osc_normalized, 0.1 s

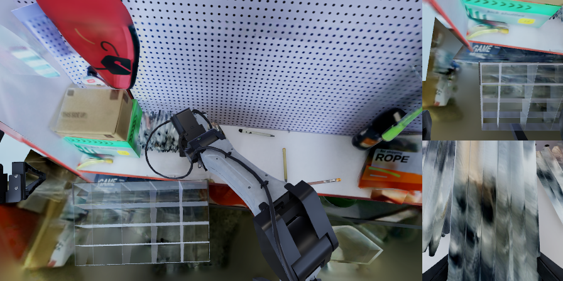R 440 5 85, 52 10 -85, 3 -99 -10, 57. L 266 358 297, 45 -1 -89, 0 -100 1, 98. Camera 108 -30 706, 48 -2 -88, -5 -100 0

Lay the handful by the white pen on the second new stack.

[0.017, 0.031, -0.030, -0.005, -0.004, -0.021, 0.68, 0.000, 0.000, 0.000, 0.000, 0.000, 0.000, -1.00]
